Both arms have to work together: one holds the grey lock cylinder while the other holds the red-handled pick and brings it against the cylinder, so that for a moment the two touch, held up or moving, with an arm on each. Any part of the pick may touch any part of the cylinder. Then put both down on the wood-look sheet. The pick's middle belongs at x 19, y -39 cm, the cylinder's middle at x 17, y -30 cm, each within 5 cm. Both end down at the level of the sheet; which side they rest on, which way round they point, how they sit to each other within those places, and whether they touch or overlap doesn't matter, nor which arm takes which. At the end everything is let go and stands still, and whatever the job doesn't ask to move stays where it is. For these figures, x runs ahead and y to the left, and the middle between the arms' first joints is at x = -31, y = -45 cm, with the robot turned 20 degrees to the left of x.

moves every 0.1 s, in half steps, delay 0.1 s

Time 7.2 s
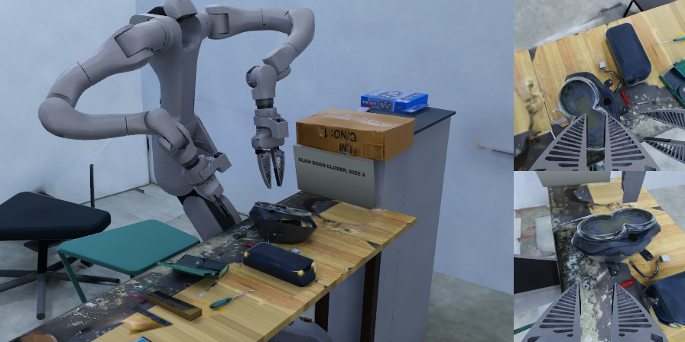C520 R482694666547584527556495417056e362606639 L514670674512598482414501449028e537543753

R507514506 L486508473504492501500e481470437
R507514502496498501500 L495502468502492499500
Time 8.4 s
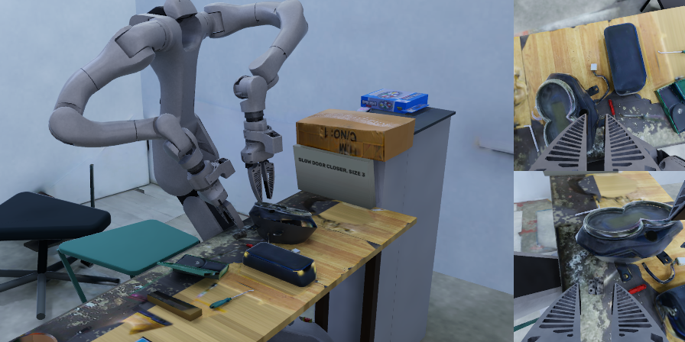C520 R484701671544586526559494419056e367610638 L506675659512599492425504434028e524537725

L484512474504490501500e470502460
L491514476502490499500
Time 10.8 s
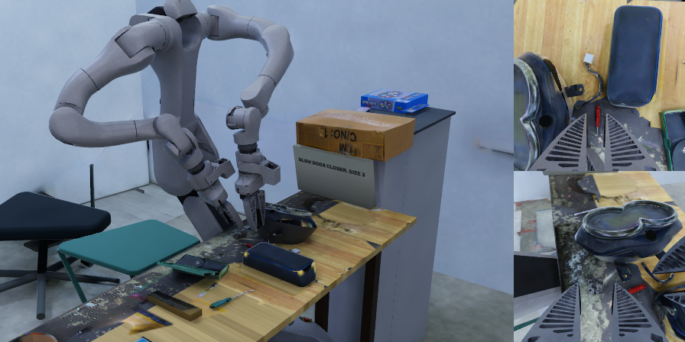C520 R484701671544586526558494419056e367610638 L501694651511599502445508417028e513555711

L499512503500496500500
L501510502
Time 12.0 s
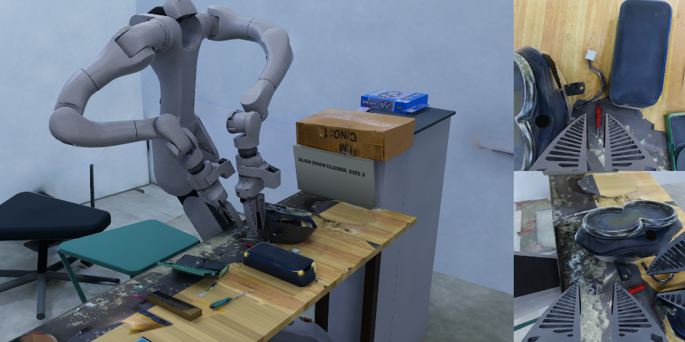C520 R483702671543586526559495419056e367611638 L501697652510599503447508415025e513558711

R509512497 L496522499e507532508
R506510500 L494520500499504503500e511534513
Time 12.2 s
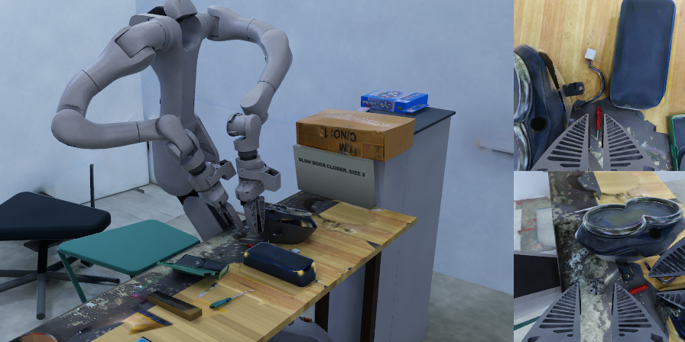C520 R484703671543587525558495419056e368612638 L501700651511599502447508416022e513560711

R506510504 L493522505
R508510504 L496522506
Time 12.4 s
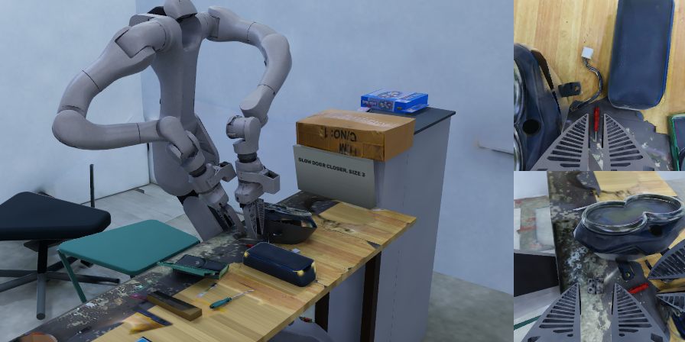C520 R484705671543587525558495419056e369612638 L500702651510600502446507416022e513563712

R507506502500502500500 L497516503
R507504502 L496514501
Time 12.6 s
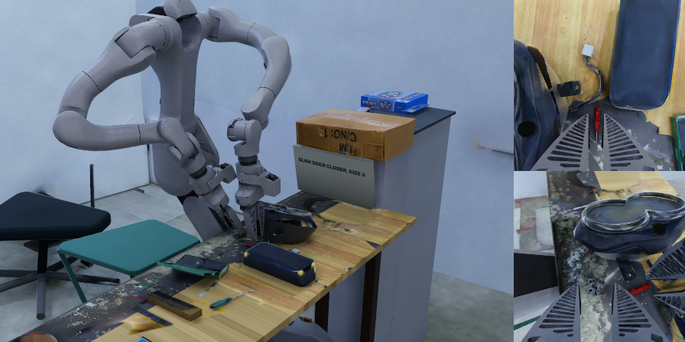C520 R485706672543587525558495419056e369613639 L500704652509600502447507416022e513564712

R505506502 L498514501e505520507
R504508501 L496514501e505522509
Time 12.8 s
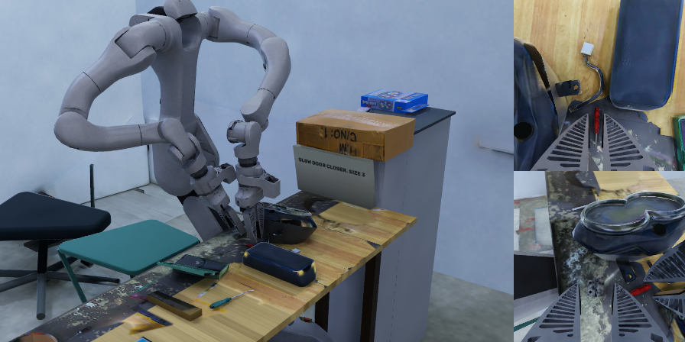C520 R485706672543587525558495418056e370614639 L500705651510600502446507416022e513566712

R504506501 L495512504
R505504502 L499510503
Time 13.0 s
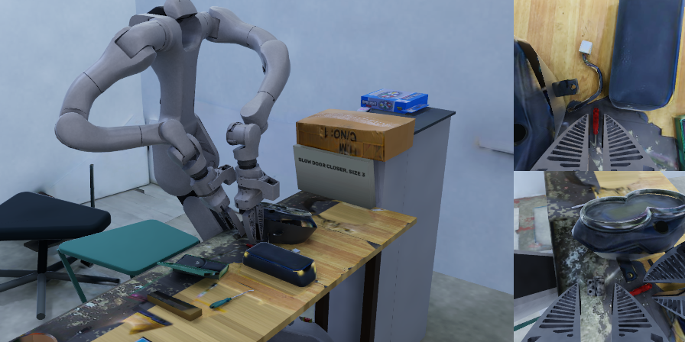C520 R485707671543587524557495418056e370614639 L500706652509600502446507416022e513567712

R506504504 L501508502
R505504502 L499508503
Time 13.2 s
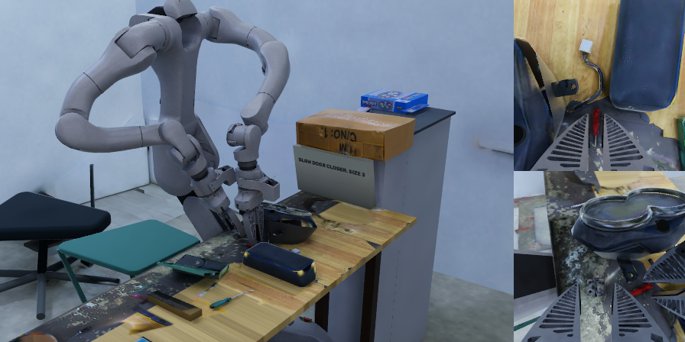C520 R485708672543587524558495418056e370614640 L500707652509600502447507416022e512568712

R507502502 L498508501e505512507
R505502502 L498510501e503514508
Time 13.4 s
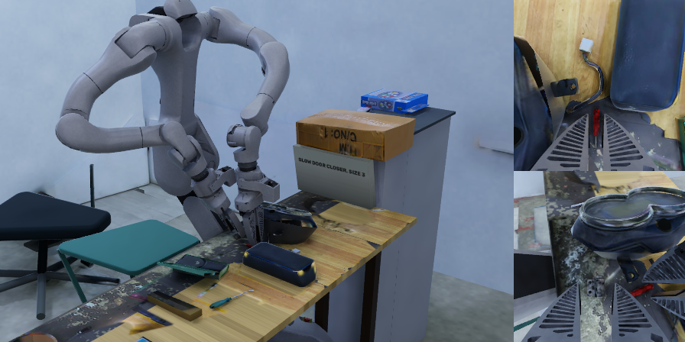C520 R485708672543587524558495418056e370614640 L500708652510600502446507416022e512569712

R505502502 L496508501
R506504504 L499508503
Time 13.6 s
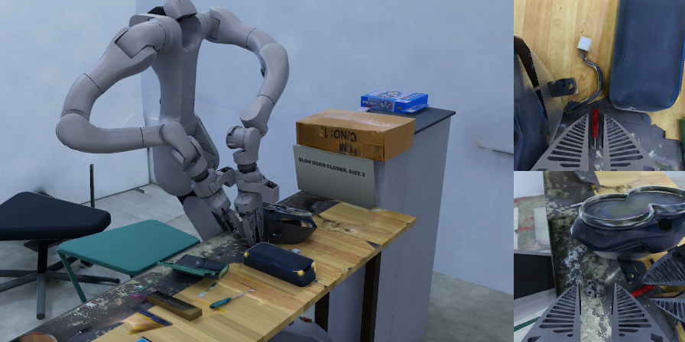C520 R485709672543587524557495418056e371615640 L499709652509600502446507416022e512570713

R506504504 L501508502
R505502502500500500500 L498508501
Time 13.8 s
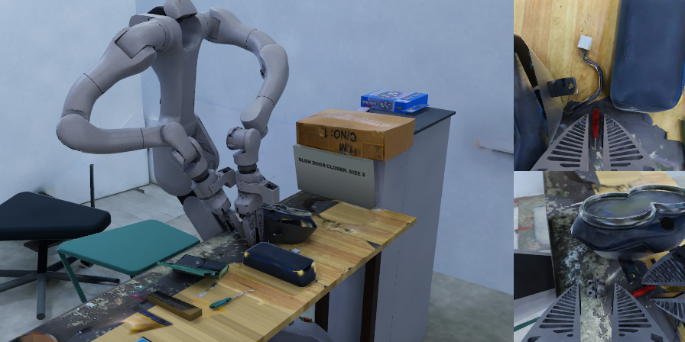C520 R486710672543587524557495418056e371615640 L500710652509600502447507416022e512571713

R505502502 L498508501
R504502501 L498506501
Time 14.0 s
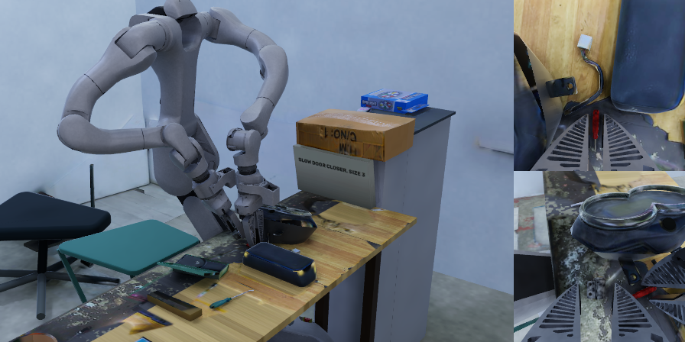C520 R486710672543587524558495418056e371615640 L500711652509600502447507416022e512571712

R502504499 L498504501
R500506500 L498506501
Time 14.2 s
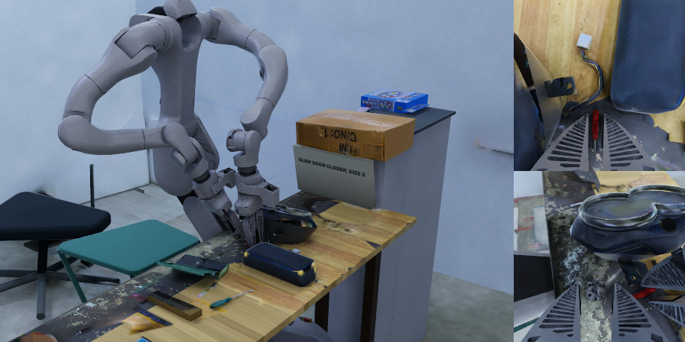C520 R486710672542587524557495418056e372616640 L499711652509600502447507416022e511572712

R501502502500500500494 L500504500500502500496
R503498503499500498494
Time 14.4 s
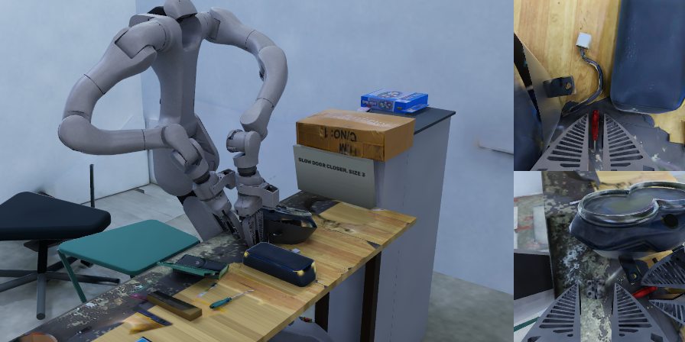C520 R486711672542587524557495418053e372616640 L499712652509600502447507416020e511572712

hold
hold
